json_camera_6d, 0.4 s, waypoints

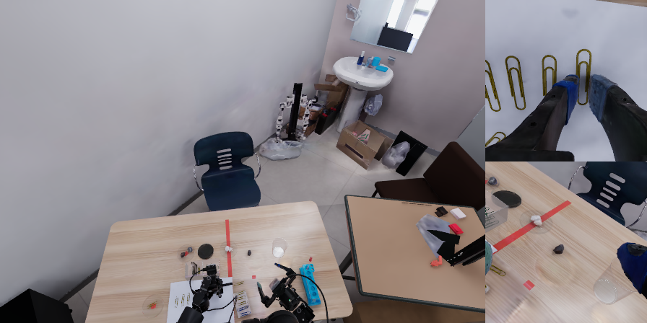R 100 458 1003, -58 -41 71, 71 -68 19, 94. L -125 608 1164, 2 57 82, 98 -17 9, 8. Camera 1281, -3 -67 -74
{"right": {"position": [0.100, 0.458, 1.003], "rotation": [-0.405, -0.611, -0.680, 0.710, -0.679, 0.187], "gripper": 0.094}, "left": {"position": [-0.125, 0.608, 1.164], "rotation": [-0.186, -0.808, 0.560, 0.982, -0.167, 0.085], "gripper": 0.008}}

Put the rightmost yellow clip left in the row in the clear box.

{"right": {"position": [0.100, 0.458, 1.003], "rotation": [-0.405, -0.611, -0.680, 0.710, -0.679, 0.187], "gripper": 0.094}, "left": {"position": [-0.122, 0.597, 1.152], "rotation": [-0.173, -0.806, 0.566, 0.985, -0.158, 0.076], "gripper": 0.003}}
